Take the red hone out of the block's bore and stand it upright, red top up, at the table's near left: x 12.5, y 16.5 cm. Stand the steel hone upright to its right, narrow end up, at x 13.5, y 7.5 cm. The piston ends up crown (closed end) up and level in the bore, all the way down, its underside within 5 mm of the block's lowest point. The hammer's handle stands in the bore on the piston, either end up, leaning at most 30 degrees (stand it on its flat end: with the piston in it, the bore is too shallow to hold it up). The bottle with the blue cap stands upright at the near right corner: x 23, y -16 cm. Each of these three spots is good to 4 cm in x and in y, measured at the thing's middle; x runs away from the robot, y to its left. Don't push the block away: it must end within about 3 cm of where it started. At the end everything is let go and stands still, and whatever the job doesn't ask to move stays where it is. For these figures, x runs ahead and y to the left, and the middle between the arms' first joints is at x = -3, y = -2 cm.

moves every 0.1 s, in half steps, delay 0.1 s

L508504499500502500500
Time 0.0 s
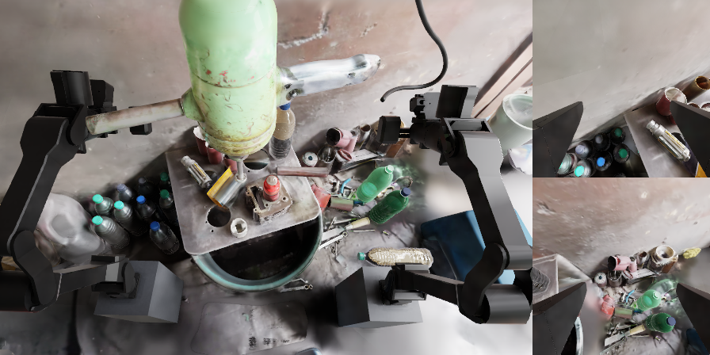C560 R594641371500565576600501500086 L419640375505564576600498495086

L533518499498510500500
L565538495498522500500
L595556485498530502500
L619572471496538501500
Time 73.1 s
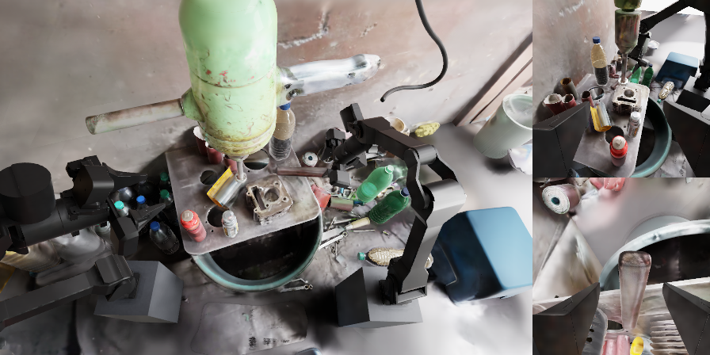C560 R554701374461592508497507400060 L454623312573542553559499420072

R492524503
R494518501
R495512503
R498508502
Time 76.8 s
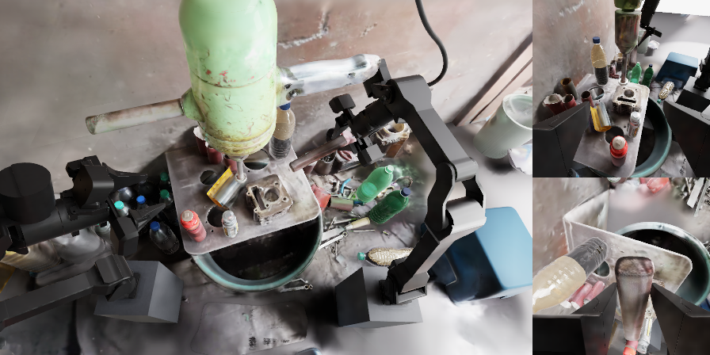C560 R553659369461591517548535420027 L454623312573542554559499420072

R434500497555438486490
R426496491559434484490
R425494485563436485490
R426492477565436483490
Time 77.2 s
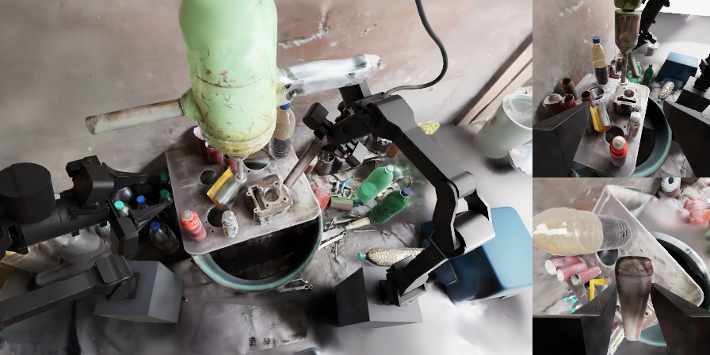C560 R540659367458585532578551465027 L454623312573542554559499420072

R425486471567438483490
R428484465567440483490
R431482460565444485490
R440480457563450487490
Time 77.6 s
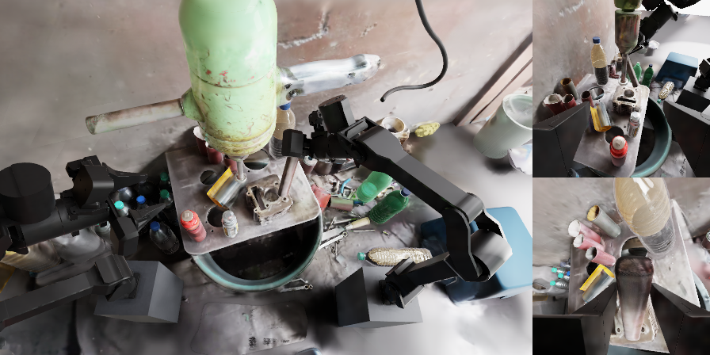C560 R525657361448571547586545526027 L454623312573542554559499420072

R446478452561456486490
R453478451558462490490
R462480454552468491490
R469482459543472494490
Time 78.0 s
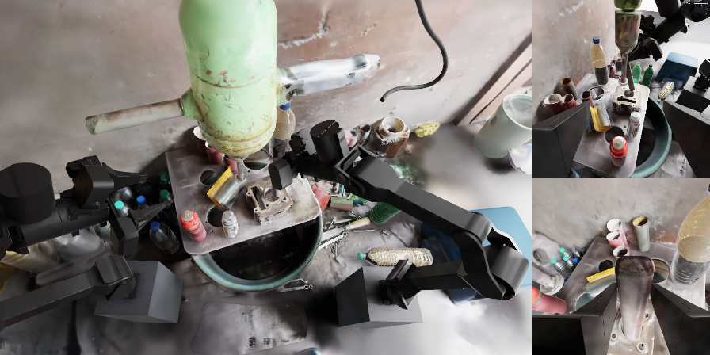C560 R514653352437555555574520565027 L454623312573542554559499420072

R479484467535480495490
R484488473527486496490
R492494485516492498490
R497498495508496499490
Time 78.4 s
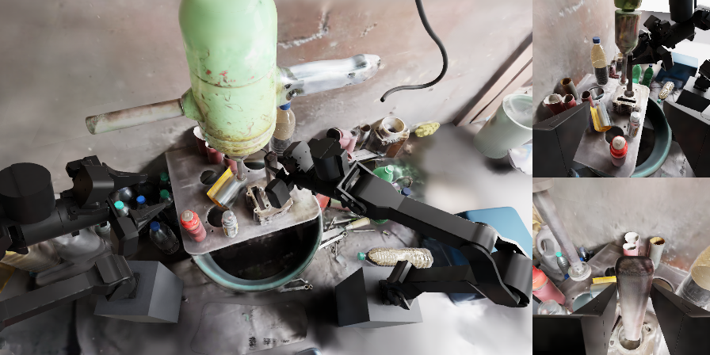C560 R510651346431545556564502577027 L454623312573542554559499420072

hold
hold
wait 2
R500502498500500502490
R500508498
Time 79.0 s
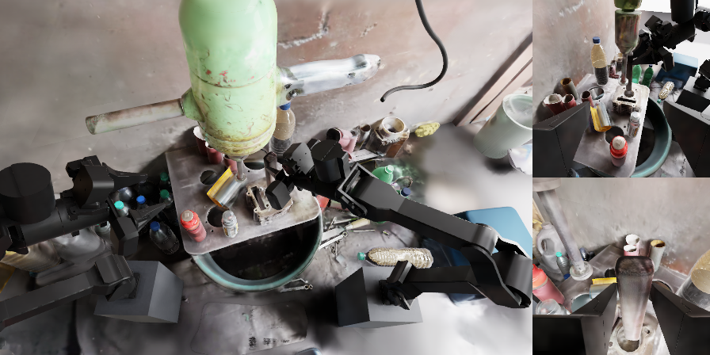C560 R510651346430544557563500578027 L454623312573542554559499420072

R502508500497502504490
R500510498
R500508498
R502506500
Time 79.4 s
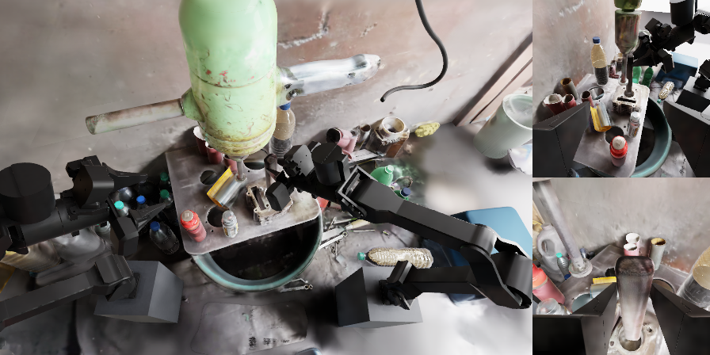C560 R510652346430543557564502577027 L454623312573542554559499420072

R502506500500502502490
R502508500499502504490
R500510498
R500508500499500504490
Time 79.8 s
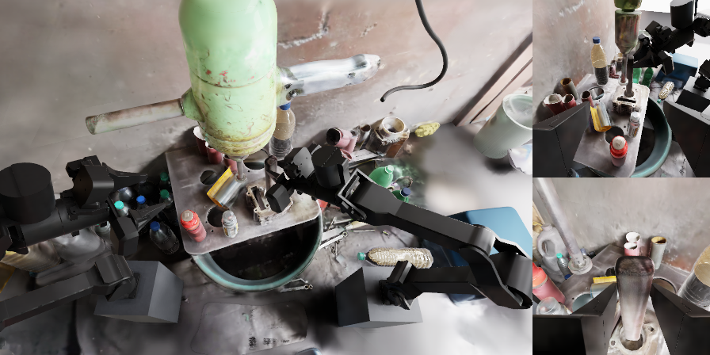C560 R510654345430542557564503577027 L454623312573542554559499420072

R502510500
R500504500
R500506500
R500508500500502502490
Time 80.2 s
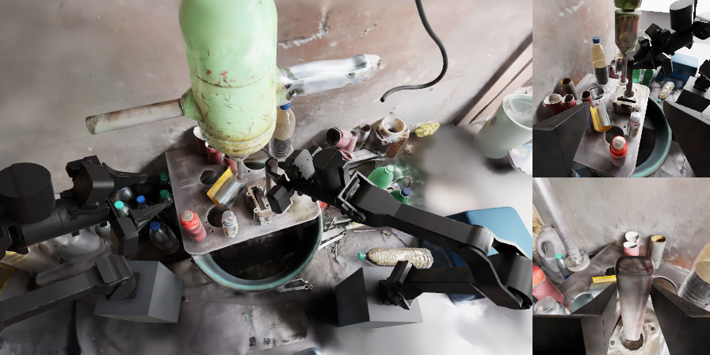C560 R510655345429541557564504576027 L454623312573542554559499420072

R500512498
R500512500
R500508502
R500506500
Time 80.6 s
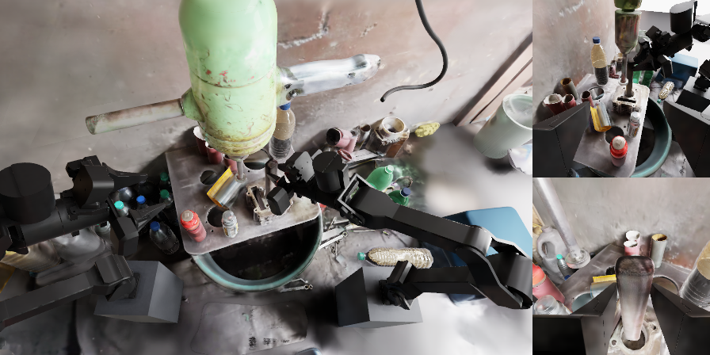C560 R510657345429541558565505576027 L454623312573542554559499420072

R500506500
R500510500
R500508500
R500510500
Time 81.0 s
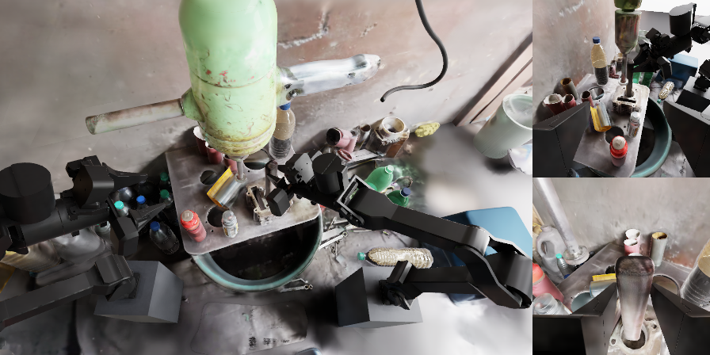C560 R510658345429541558565505576027 L454623312573542554559499420072

R500508502
R500508500
R500508500
R500508500
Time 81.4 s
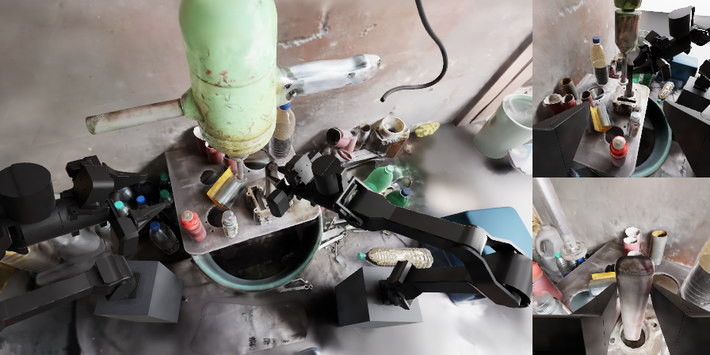C560 R511660345429541558565505576027 L454623312573542554559499420072

R500510502
R500510502
R500510500
R500508500
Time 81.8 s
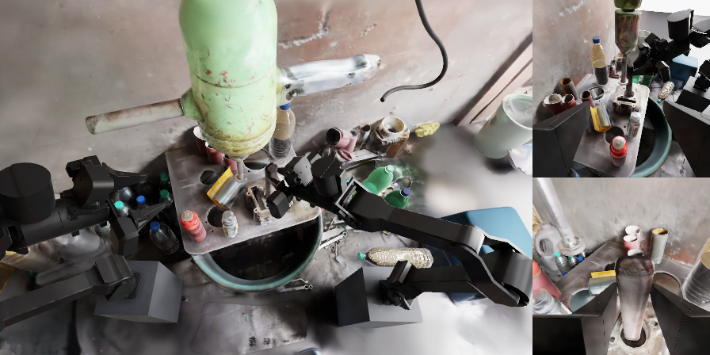C560 R510662345429541558565505576027 L454623312573542554559499420072

R500508500
R500508502
R500508502
R500508502
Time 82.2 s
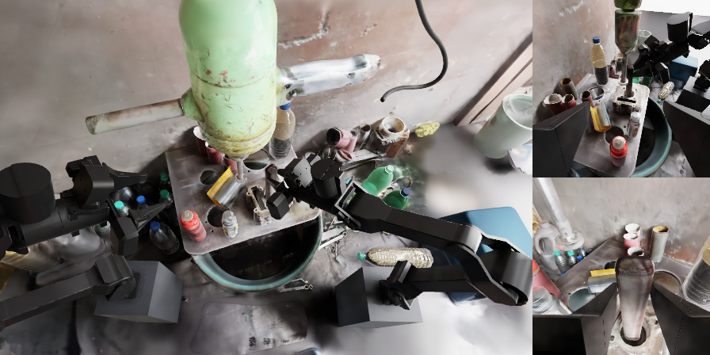C560 R510663345429541558565505576027 L454623312573542554559499420072

R500510500
R502510500
R500510500
R500514500
